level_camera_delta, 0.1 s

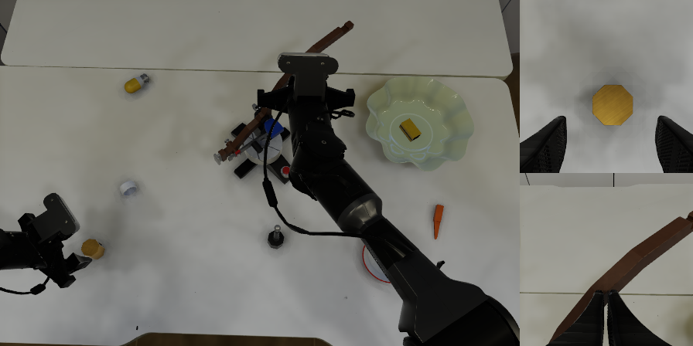R 67 604 421, -2 42 91, 100 3 1, 0. L -334 797 177, 27 94 22, 63 0 -78, 58. Camera 863, 0 93 38, 100 0 0

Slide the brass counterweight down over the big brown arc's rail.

R496504510499500498500 L500500500500500500501
